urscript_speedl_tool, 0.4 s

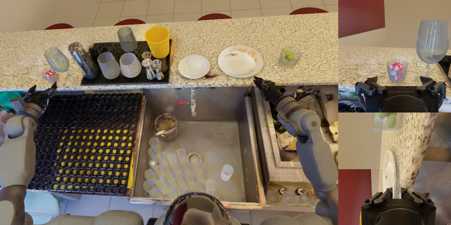R 292 821 628, -34 27 90, 13 96 -24, 18. L -700 779 666, -10 26 96, 99 0 10, 101. Camera 1088, -10 86 50, 99 12 0

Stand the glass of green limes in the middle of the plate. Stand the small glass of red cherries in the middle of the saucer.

speedl(in_tool([0.063, -0.024, -0.059, -0.01, 0.10, -0.69]), a=5) # right
rq_move(135) # right
speedl(in_tool([0.000, 0.000, 0.000, 0.00, 0.00, 0.00]), a=5) # left
rq_move(0) # left
